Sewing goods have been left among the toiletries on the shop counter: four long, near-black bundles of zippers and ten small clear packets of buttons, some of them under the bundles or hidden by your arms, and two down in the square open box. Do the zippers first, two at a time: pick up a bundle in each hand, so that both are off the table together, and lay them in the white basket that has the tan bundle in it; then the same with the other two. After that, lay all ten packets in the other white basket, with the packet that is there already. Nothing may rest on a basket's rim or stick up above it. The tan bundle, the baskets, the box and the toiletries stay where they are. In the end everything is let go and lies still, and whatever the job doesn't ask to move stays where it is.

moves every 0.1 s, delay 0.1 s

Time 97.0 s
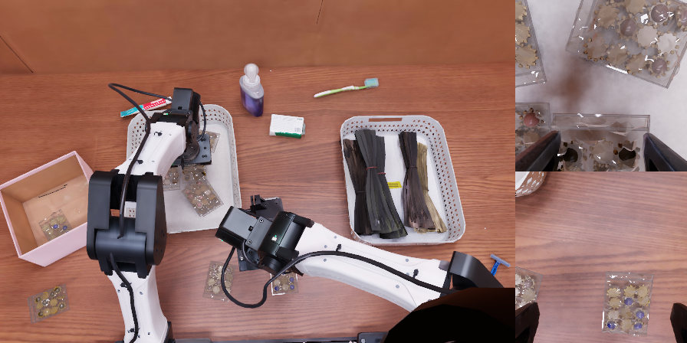C565 R506700297496597525599500515082 L459716357497597524599500512052

R523525477499508498500 L496538483493499502490
R520530480499506498500 L496539480492499502490
R514530487499503498500 L496537479491499503518
R510526491 L496529479490499503518
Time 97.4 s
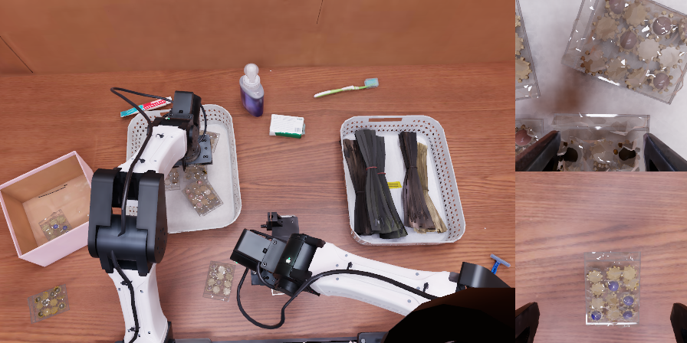C565 R513707291498597525600500508082 L459719359497596527599500513052

R504514496 L496515483492500502515
R502507497 L498497490496500501500
R500504497 L498477494499500501500
R500504497 L498463497
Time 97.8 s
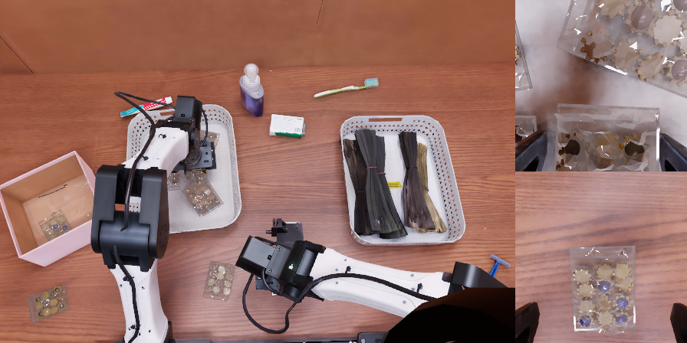C565 R515711290498597525600500507082 L459722356496598521599501513068

R500504497 L498456503504500501500
R501504498 L496446503507496500500
R501504499 L493443496505491499500
R501503500 L492450494504490499500
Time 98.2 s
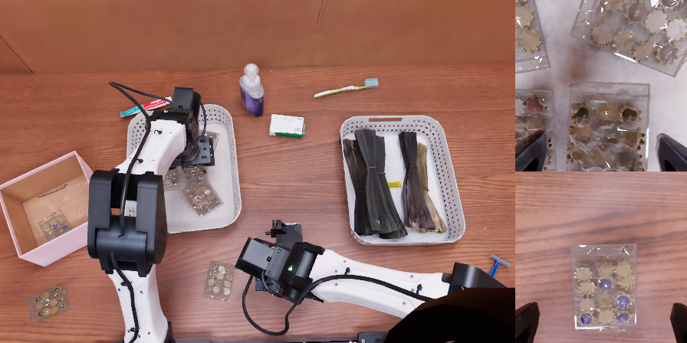C565 R514711289498597525600500507082 L458714354496598518599502514068

R501503500 L486459487504486499500
R501503500 L481467476502482499500
L477473465501479499500
L473480458500477499500
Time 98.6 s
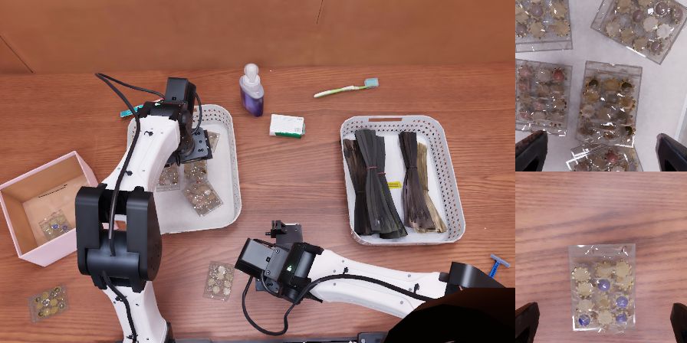C565 R515712289499597525600499507082 L457702351495598520597499526068

L472489455500476499500
L473494455500476499500
L474497455500476499500
L475498456501477499500
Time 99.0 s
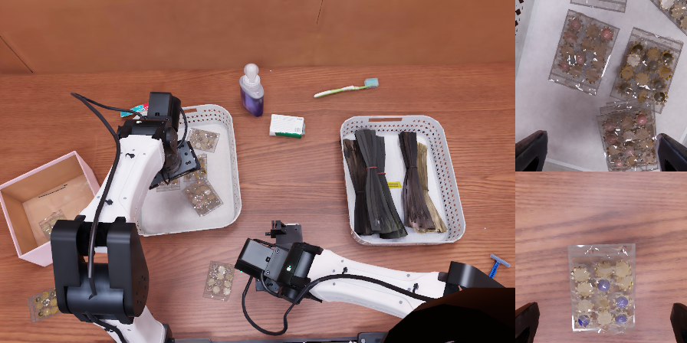C565 R515712289499597525600499507082 L451699338493598519589498546068

L474499455501477500500
L474500455501477500500
L474501455500477500500
L474501455500477501500
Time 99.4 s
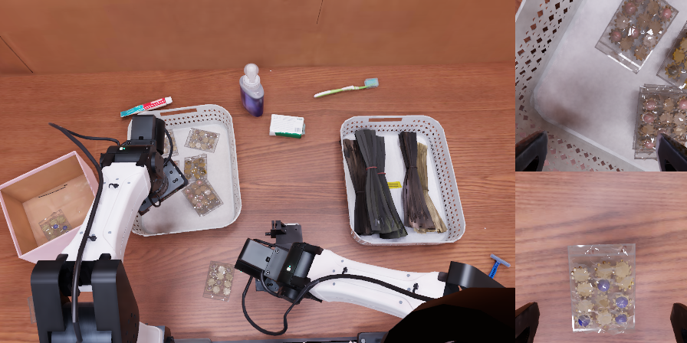C565 R515712289499597525600499507082 L445698326490598518577496564068

L473502454499477501505
L472503453498477501505
L471504453497477501505
L471504454498477502500
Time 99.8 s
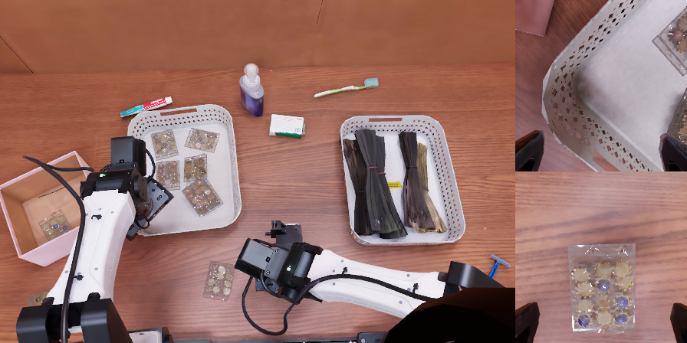C565 R515712289499597525600499507082 L438698314487598516561495579073

L471505455498478502500
L470505456497478502500
L470505457496478502500
L470505458496479502500
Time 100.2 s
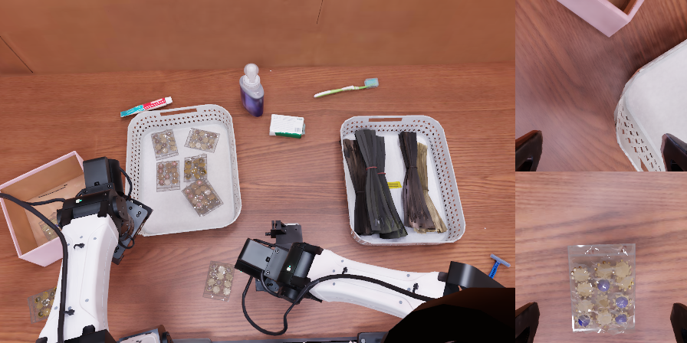C565 R515712289499597525600499507082 L430698303483598512541496591075

L469505459496479502506
L469506460496479502506
L467506463495480502505
L467505465494481501500
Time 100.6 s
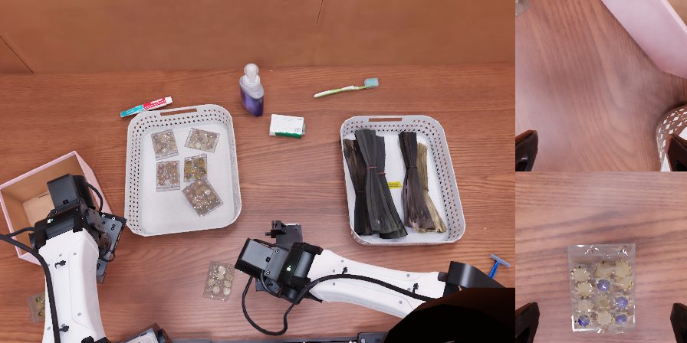C565 R515712289499597525600499507082 L419698294480598507519497598081

L465503468495481501500
L463502471495482502500
L461500474497482502500
L460498475497482503500
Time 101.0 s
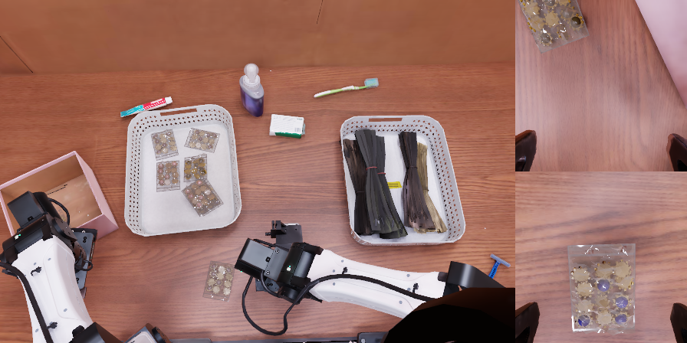C565 R515712289499597525600499507082 L408699285479598499496500600082

L460500474497482502500
L461502473497481502500
L464507472497481501500
L469511474497483501500
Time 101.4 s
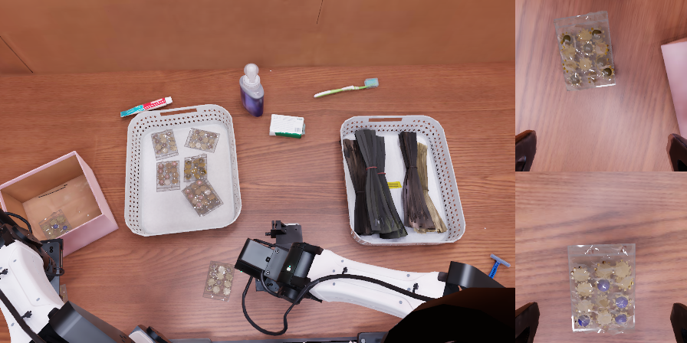C565 R515712289499597525600499507082 L395700279479598494475501597082

L479509480497487500500
L486512484497492500500
L488513487498495501500
L490515487497496500500
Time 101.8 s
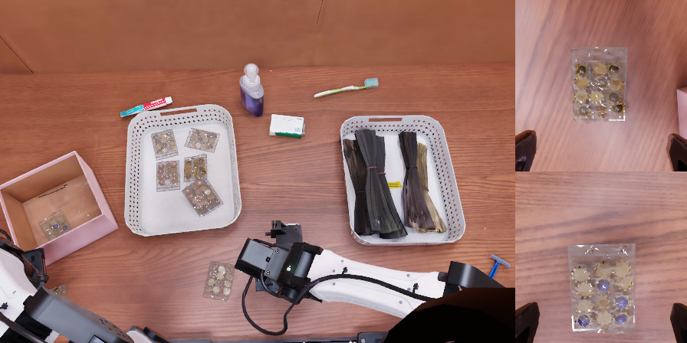C565 R515712289499597525600499507082 L388703275479597491464501593082

L496516485496498498500
L500515486496498498500
L502514487496499498500
L504516487496500498500
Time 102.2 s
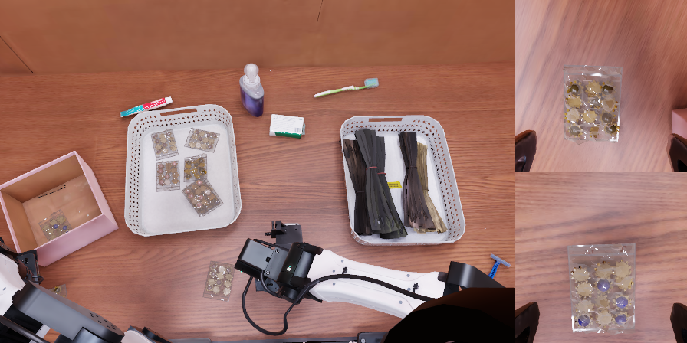C565 R515712289499597525600499507082 L384706275478597491462500592082

L505518487496500497500
L506518486496500497500
L506517487496500497500
L507515487496500497500
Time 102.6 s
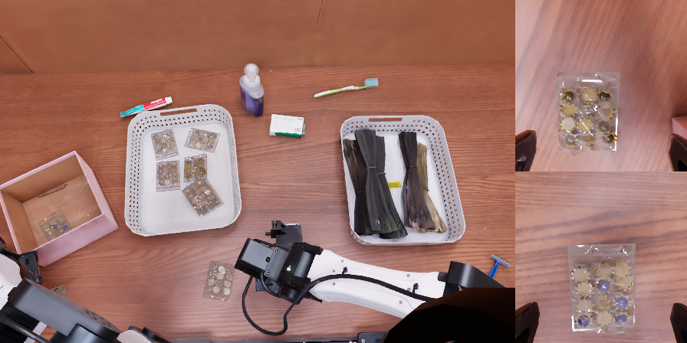C565 R515712289499597525600499507082 L383709275477597492462499592082

L507512487496499497500
L508510487496499497500
L507509487496499497500
L507509487496499497500
L507509487496499497500
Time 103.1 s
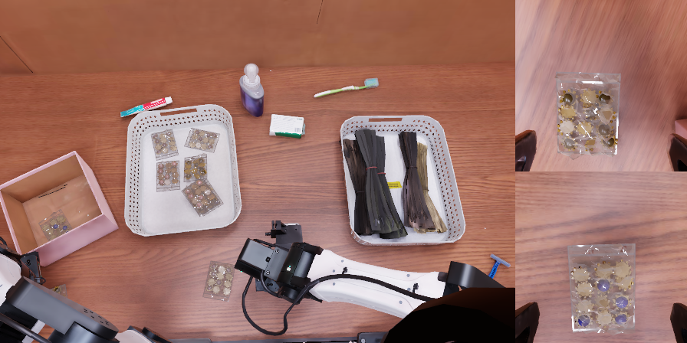C565 R515712289499597525600499507082 L383710274477597491462499592082

L506507489496500497500
L504504493
L502502496
L502501498
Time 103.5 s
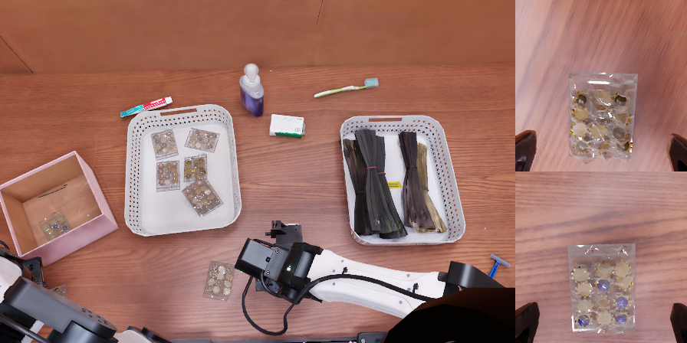C565 R515712289499597525600499507082 L384712272479597488462503592082

L502500499
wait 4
R503514502 L502514503
R506527504 L505528505501501501500
R509533502 L506534504
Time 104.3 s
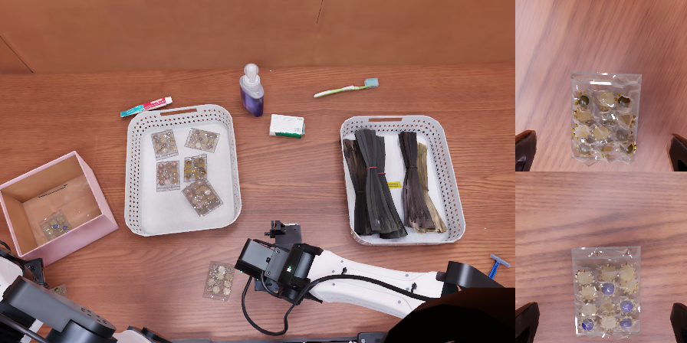C565 R514715290497597526600501507082 L384714272479597488462503592082

R509530501499501497500 L506531502
R504519501 L503519504
R503511501 L502512504
R502505501 L502507504
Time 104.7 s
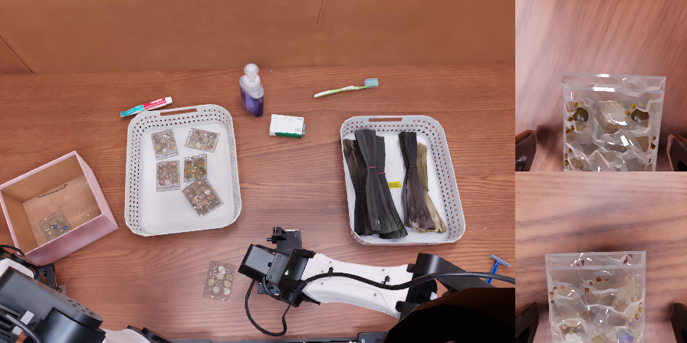C565 R516724290499597525600499508082 L385723271479597488462503592082

R502503501 L503506504
R503503501499501499491 L504506503500500499491
R503503501499500499491 L504507503500500499491
R504503501499500499483 L505507502499500498484
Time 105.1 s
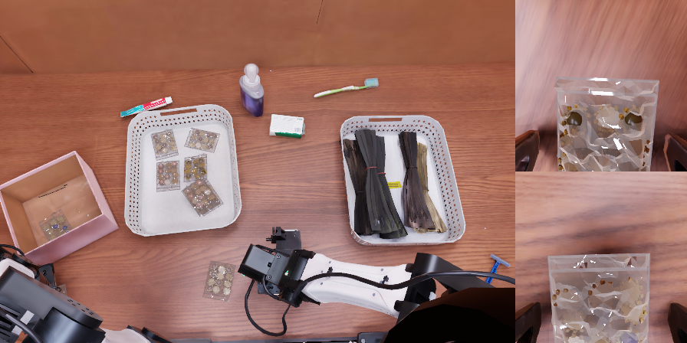C565 R515724290498597525600500508076 L384723272478597489462502592077

R504503500499501499488 L506506501499500498488
R505504500499501499460 L506506500499500498460
R505504500499501499460 L506506500499500498460
R505504499499501498460 L506506499499500497460
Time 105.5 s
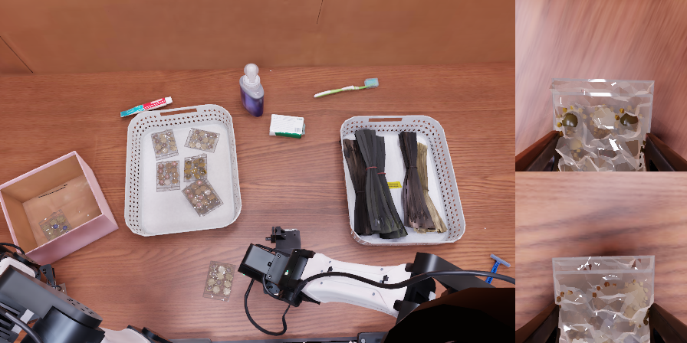C565 R515724290498597525600500507052 L384723272477597489462501592052

R505504499499500498460 L506506499499500497460
R501495501500500500460 L502497501500500499460
R498486503501500501490 L498488504501501501490
R497469503 L498472504
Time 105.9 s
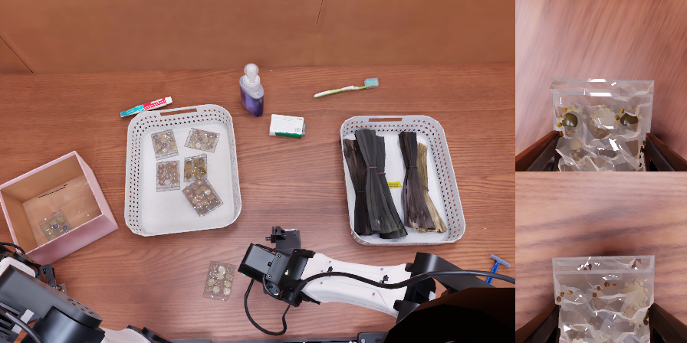C565 R515724290498597525600500507052 L384723272477597489461502592052

R495453503502500503490 L496456504
R486440505503500506490 L492443506503500504490
R480433506504500509490 L483433510506500508490
R481442505504500509490 L481439510506500509490
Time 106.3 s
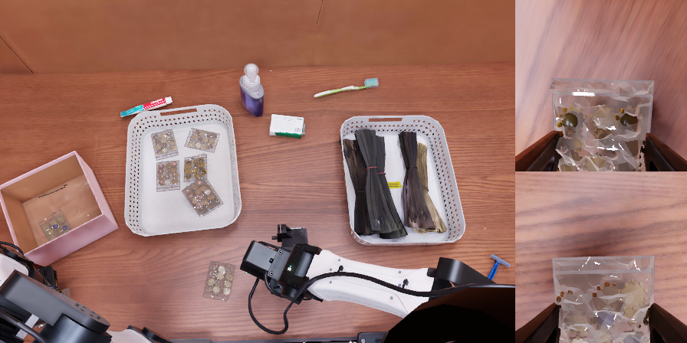C565 R520715288505597522599493507052 L389715269487598483462511592052

R483452504504499508490 L484449508506500509490
R484466504504499508490 L485464508506500508490
R484474504504500508490 L486472508506501508490
R486478503504500508490 L486477509506501508490
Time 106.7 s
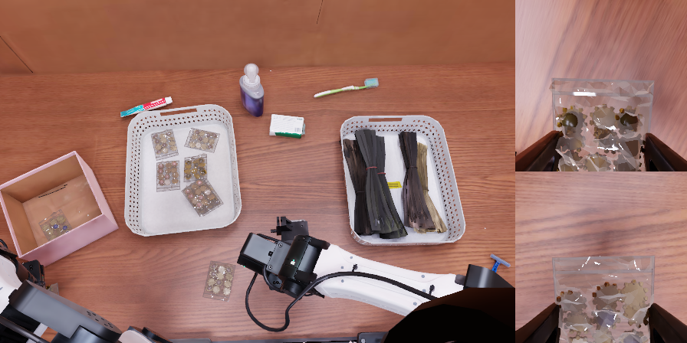C565 R519706289505597522600493507052 L388706270486598484462510592052

R486479504504500508490 L487478508505501508490
R486479504504500508490 L487478508505500508490
R486479503504500507490 L488478508505500508490
R488482503503500506490 L490481507505500506490
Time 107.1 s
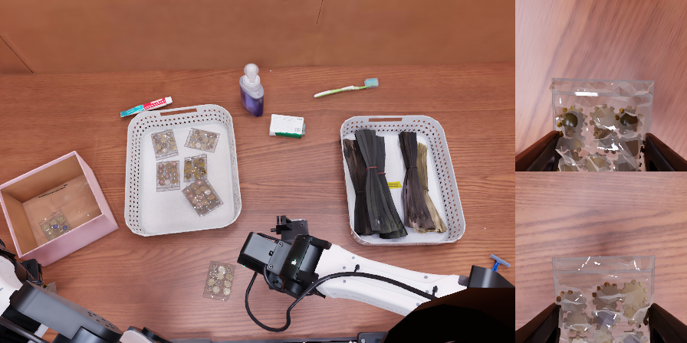C565 R518705289503597523600495507052 L387704271483597485462508592052

R492489501502500504490 L494489504503501504490
R497496499 L498496502
hold
hold
